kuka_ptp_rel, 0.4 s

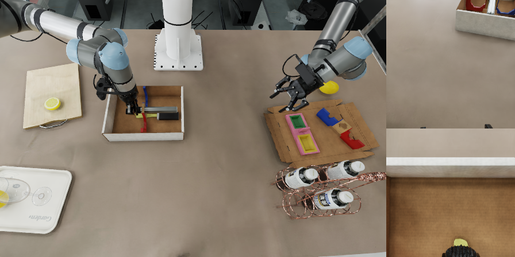R joints 31 -64 103 -89 109 157, 406 -195 67, 0 0 -100, -100 2 0, 35. L joints -51 -90 -92 -170 -128 -6, 445 394 146, 18 -61 -77, -96 -28 0, 70. Camera 855 -9 799, -43 7 -90, 6 100 5

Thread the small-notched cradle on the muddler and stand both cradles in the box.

R: GRIP(0.0)
L: PTP_REL {A1 -9.20, A2 1.82, A3 8.35, A4 -6.40, A5 -6.90, A6 1.10}
L: GRIP(70.3)
